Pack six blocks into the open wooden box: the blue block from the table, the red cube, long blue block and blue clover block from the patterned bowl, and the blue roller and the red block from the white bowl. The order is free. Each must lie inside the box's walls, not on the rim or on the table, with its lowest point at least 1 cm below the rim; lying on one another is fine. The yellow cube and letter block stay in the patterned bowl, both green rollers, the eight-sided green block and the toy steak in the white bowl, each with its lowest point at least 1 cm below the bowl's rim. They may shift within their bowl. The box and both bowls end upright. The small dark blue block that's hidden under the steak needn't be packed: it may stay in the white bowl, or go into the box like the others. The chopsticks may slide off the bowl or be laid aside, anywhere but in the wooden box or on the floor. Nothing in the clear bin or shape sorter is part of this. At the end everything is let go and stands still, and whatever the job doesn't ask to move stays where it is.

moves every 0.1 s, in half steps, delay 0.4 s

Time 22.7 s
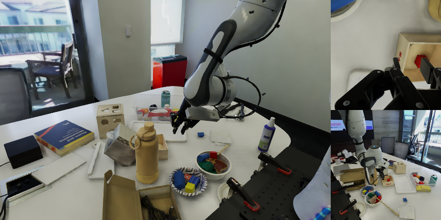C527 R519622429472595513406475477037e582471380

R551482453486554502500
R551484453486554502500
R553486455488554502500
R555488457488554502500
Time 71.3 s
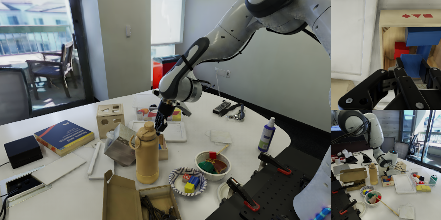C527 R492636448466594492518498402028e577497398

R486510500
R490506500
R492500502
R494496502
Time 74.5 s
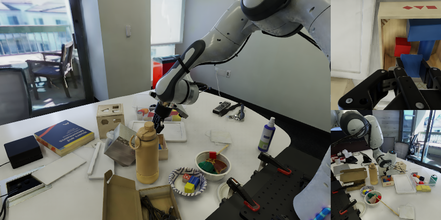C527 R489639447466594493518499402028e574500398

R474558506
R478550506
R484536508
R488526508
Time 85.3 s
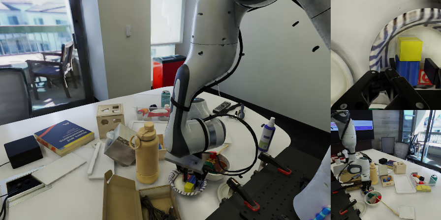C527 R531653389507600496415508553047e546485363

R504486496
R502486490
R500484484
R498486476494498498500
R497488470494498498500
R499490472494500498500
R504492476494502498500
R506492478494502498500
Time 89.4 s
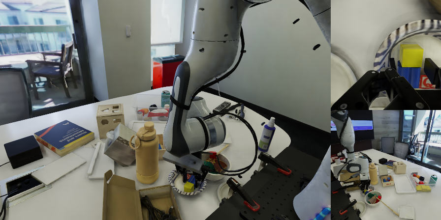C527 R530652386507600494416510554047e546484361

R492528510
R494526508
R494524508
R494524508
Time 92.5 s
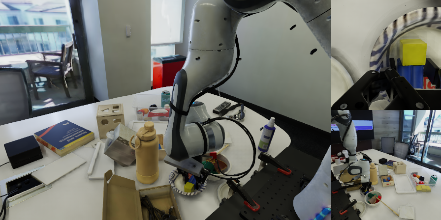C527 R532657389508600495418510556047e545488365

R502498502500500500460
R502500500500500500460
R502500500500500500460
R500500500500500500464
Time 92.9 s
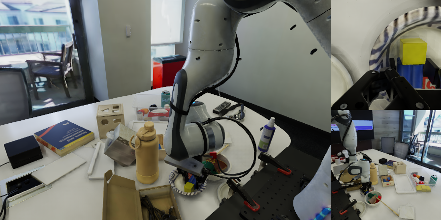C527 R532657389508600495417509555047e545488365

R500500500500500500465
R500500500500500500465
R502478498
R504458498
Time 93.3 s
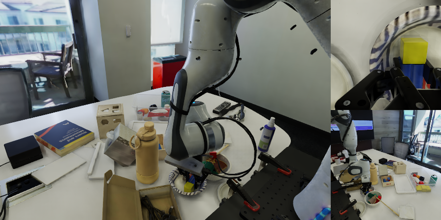C527 R532657389508600495417509555036e545488365

R500432502
R498408502
R490380512
R484360520
R477354532
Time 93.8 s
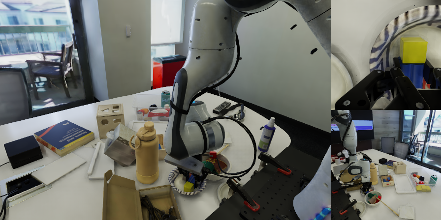C527 R532655391507600496417509555036e546486363

R473356541496504498490
R469374541496510498490
R465394543496514498490
R457422545494528498490
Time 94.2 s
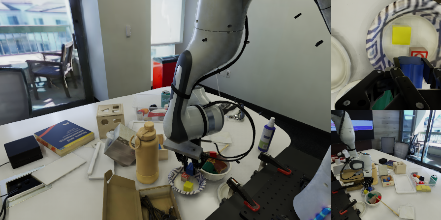C527 R528640398507600497416508553036e550476356

R449444547494538498490
R443468551494548498490
R439486553492552496490
R435506557492556496490
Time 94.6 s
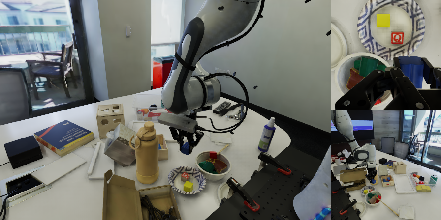C527 R523623407505600495418507557036e557468351

R435522561490558496490
R433534565490558496490
R433540565490560496490
R431544563488558496490
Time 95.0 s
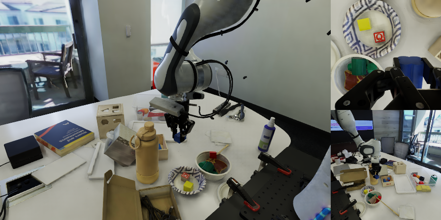C527 R515618415502600491432508573036e556469353

R429546559488558496490
R431548555488552496490
R433548549490546496490
R437546543490536496490
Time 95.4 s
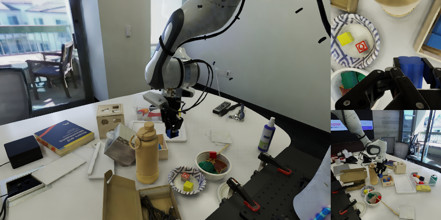C527 R507621426500599488454511588036e551477358

R443542535492526496490
R452532523492518498490
R458528517494512498490
R462524511494510498490
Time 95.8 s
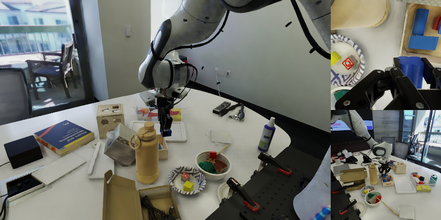C527 R501627435498599485474514596036e545486363

R464520509494508500490
R470516501494508500490
R474516496496508500490
R478518492496508498490
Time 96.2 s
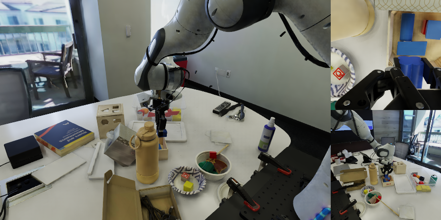C527 R497631440498599484479515597036e543493367

R478520492496508498490
R478516490494508500490
R480516490494508500490
R482516490494508500490
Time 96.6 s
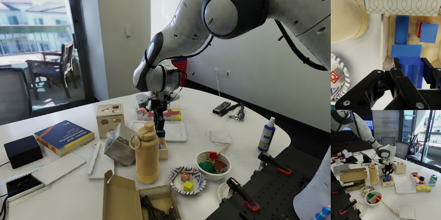C527 R495633442498599484479515597036e542496368

R484512490496506500490
R482510488496506500490
R482506486496506500490
R482504488496506500490
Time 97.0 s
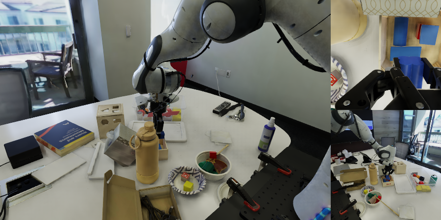C527 R495635442498599484479515597036e541498369

R482502488496506500490
R482502488496506500490
R484502488496506500490
R484502488496506500490
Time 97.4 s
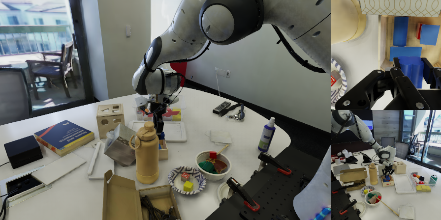C527 R495636442498599484479516597036e541499369

R486502488496506500490
R490502490496506500490
R490502490496506500490
R490502492496506500490
R490520488496506500490
R492538484496506500490
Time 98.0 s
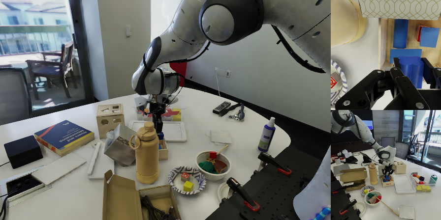C527 R494637441497599483480516597036e541500370

R490552484
R490560490
R488554498
R486546502
R486530504
R484516502
R486506502
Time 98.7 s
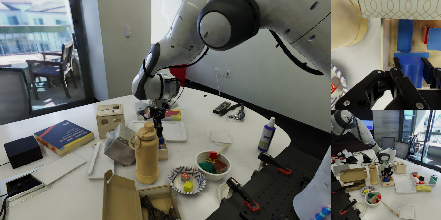C527 R494643439498598481481518596036e540503371

R486502500
R486500500502502502514
R488500498500502502507
R488500498500502500507
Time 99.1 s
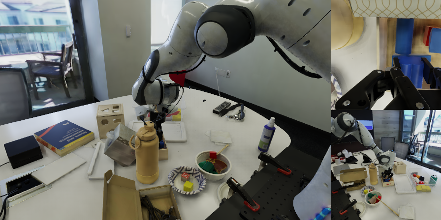C527 R494647440498598481481518597036e539506372

R490500496
R490500496
R492500496
R506474490
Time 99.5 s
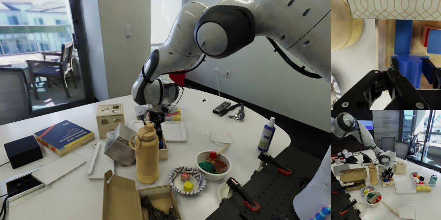C527 R494647440498598482481518597042e539506372

R518446484
R526430484
R532420481
R554420475498492500500
R573424469498482500500
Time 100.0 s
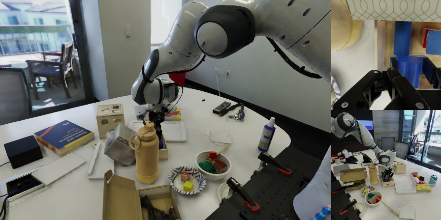C527 R493646441498598482481517597043e540505371

R591430464496468500500
R599434462494458502500
R601440464494450504500
R601446466492446506500
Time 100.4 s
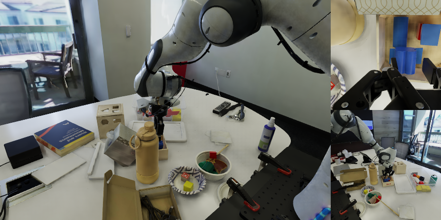C527 R499636442496598482478516596043e543497370

R601452466492444508500
R599456466490444508500
R597462464490444510500
R595466462490444510500
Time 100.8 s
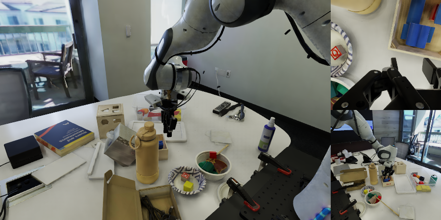C527 R510630440498598480459517589043e548489370

R593470462490444512500
R593474462490444512500
R591482466490442512500
R591486468490442512500
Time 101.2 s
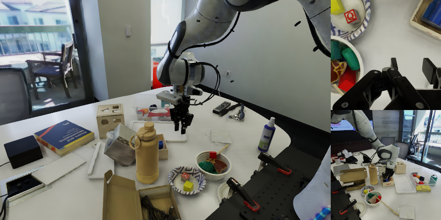C527 R524627440499597477435517574043e554483372

R591494472490444512500
R592500474490446514500
R586508480490452512500
R578514487492460510500
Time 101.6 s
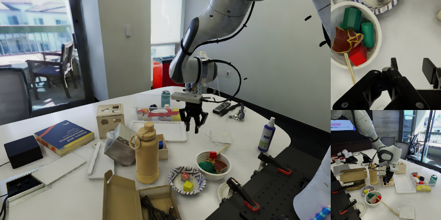C527 R538626439500596474416515553043e560479375

R566520493494470506500
R552524497496478504500
R534524497498486502500
R524528498500490500500
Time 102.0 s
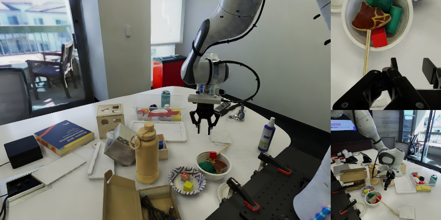C527 R552628438501595470406510531043e565479378

R516530500500492498500
R512530502502494498500
R508530502
R504528500
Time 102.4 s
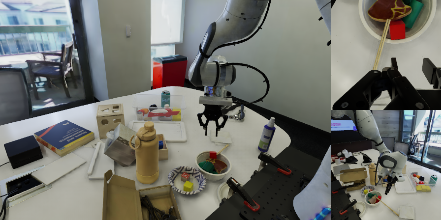C527 R559631439500595468403508524043e568480381

R502526500
R500522500
R498520500
R496520498
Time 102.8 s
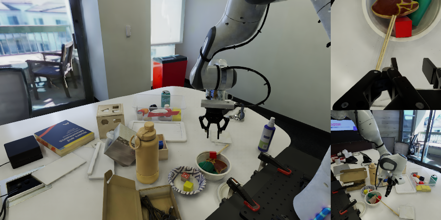C527 R560635438501595468403509523043e568482383

R496516500
R496512500
R496508500
R496506502
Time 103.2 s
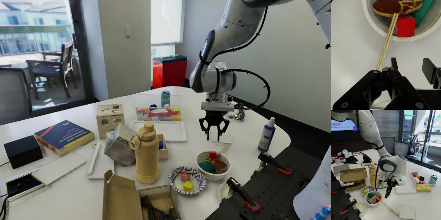C527 R561637438502595468403509522043e567483384

R496506502
R496506500
R496506500
R496506500
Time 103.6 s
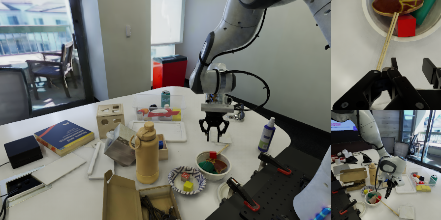C527 R561638438502595469403509522043e567484384

R496506500
R496506500
R496506500
R496506500
R498504500
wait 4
R498514492500498500500
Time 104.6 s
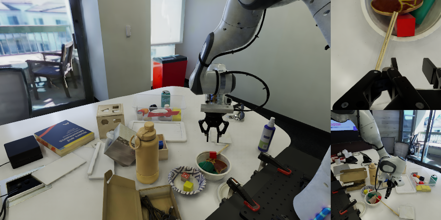C527 R560639438502595469403509522043e567484385

R498528484
R498544480500494500500
R502554478500492498500
R504552484500494498500
R504548490
R506540498
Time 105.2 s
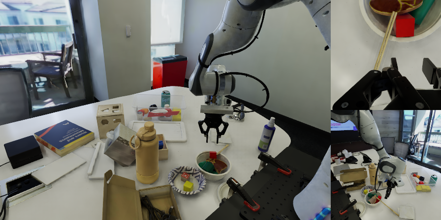C527 R560641437502595469403508521043e566486385

R508534502
R520516496
R530500487
R536488483
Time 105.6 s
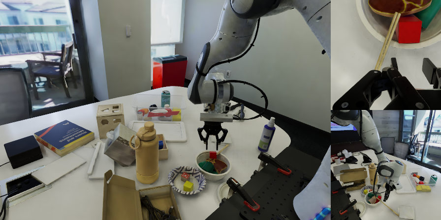C527 R560649434503595469402509518043e565490387

R540482479
R534470477
R524456478
R514446480
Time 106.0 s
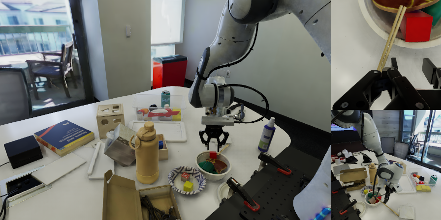C527 R563652434503595469402509518043e565492389

R506438482
R504432480
R506428476
R499428464
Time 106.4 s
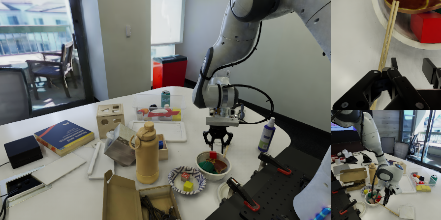C527 R566650433503595469402509518043e567490389

R495428452
R487438440496498496500
R483448434496498494500
R483458434496500494500
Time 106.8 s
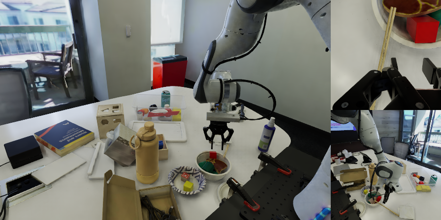C527 R565644433501596471402507519043e568485386

R485466438496502494500
R493472452498502494500
R497484462498502494500
R497492472500502494500
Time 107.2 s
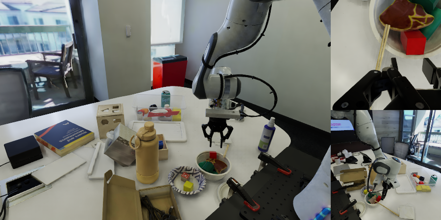C527 R561639427501595470402506517043e568480381

R498496476500504494500
R498502482500504494500
R498506488502504494500
R498510492502504494500
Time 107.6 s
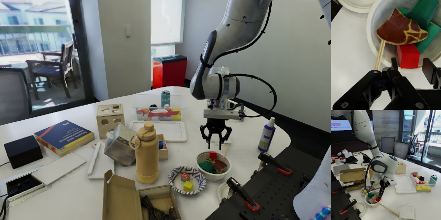C527 R559638424501595469402507516043e567479380

R500514496502504494500
R500512496500504494500
R500508496500504496500
R498504498
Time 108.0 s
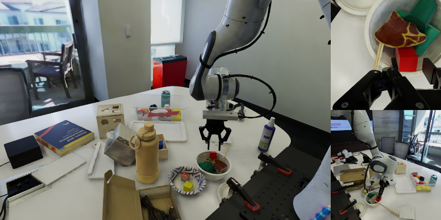C527 R558639423501595469402507516043e567479380

hold
hold
hold
hold
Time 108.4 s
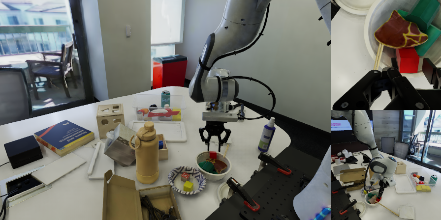C527 R558640423502595469402507516043e566480380

hold
hold
hold
hold
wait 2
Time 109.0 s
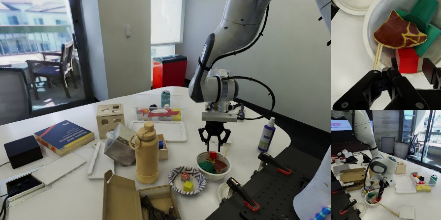C527 R558640423502595469402508518043e566480380

R504500500
R504500500
R506498500
R504498500
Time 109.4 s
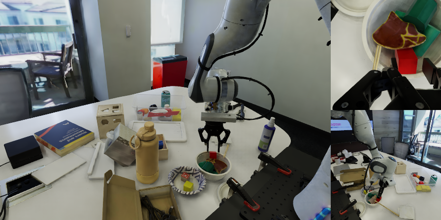C527 R558640423502595469402508518043e566480380

R504506498
R506514494500498498500
R504514494
R504518494
R500518494
R498516494
R496518494
R496518494
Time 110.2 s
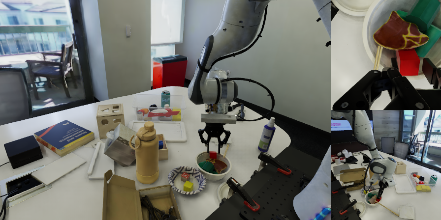C527 R559642422504595469402510518043e565481380

R494516496
R494510498
R492506500
R492502502
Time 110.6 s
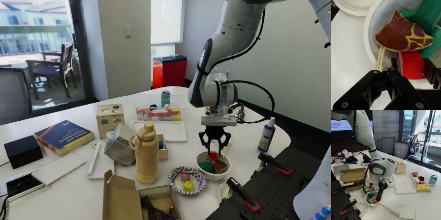C527 R559644421505595469402511517043e564482381

R490502502
R492502500
R494502500
R496502500
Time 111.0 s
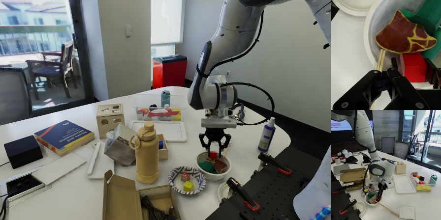C527 R560646421505595469402511517043e564483381

R496502500
R496502500
hold
hold
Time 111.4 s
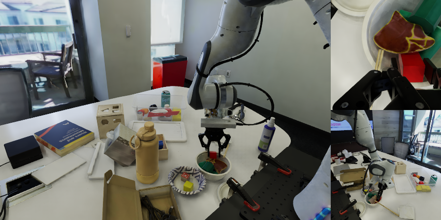C527 R559646420505595469402511518043e564483381

hold
R500500502498498502460
R500500502498498500460
R500500500498500500460
R500500498498500500470
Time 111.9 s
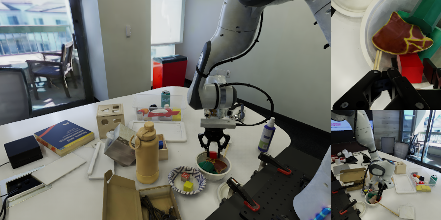C527 R558646420504595469402510518043e564484382

R500500496498500500471
R500500496498500500471
R500500496498500500471
hold
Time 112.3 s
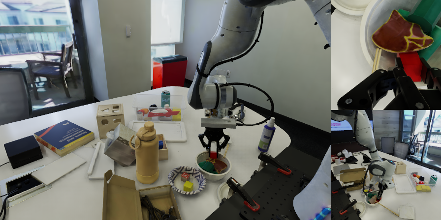C527 R559646421503595469402509518029e564484382

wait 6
R504478496
R508458496
R510432506
R512406516
R508392522
R504386520
